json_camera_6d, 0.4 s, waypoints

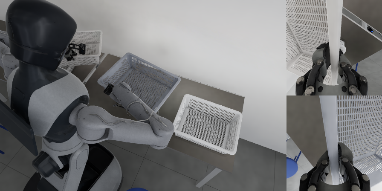R -113 22 1261, 1 15 99, 56 -82 12, 6. L -490 -259 1365, 5 25 97, 8 96 -25, 6. Camera 1215, 0 -57 -82
{"right": {"position": [-0.113, 0.022, 1.261], "rotation": [-0.826, -0.555, 0.097, 0.563, -0.818, 0.116], "gripper": 0.006}, "left": {"position": [-0.490, -0.259, 1.365], "rotation": [0.996, -0.085, -0.030, 0.075, 0.965, -0.252], "gripper": 0.006}}

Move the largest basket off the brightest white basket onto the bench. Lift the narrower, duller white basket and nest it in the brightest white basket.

{"right": {"position": [-0.143, 0.038, 1.281], "rotation": [-0.860, -0.506, 0.065, 0.509, -0.846, 0.159], "gripper": 0.000}, "left": {"position": [-0.490, -0.258, 1.365], "rotation": [0.996, -0.085, -0.031, 0.074, 0.965, -0.252], "gripper": 0.000}}
